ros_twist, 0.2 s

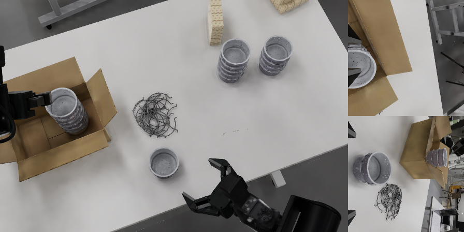R 358 -65 82, 74 53 -43, 58 -81 0, 96. L 611 236 190, 41 -40 -82, -33 -90 27, 35. Camera 152 48 1105, 34 -10 -94, -28 -96 0

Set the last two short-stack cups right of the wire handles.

right_twist: {linear: {x: 0.008, y: 0.028, z: -0.024}, angular: {x: 0.00, y: 0.00, z: 0.00}}
right_gripper: {position: 0.096}
left_twist: {linear: {x: -0.036, y: 0.038, z: 0.066}, angular: {x: 0.02, y: -0.04, z: 0.01}}
left_gripper: {position: 0.057}
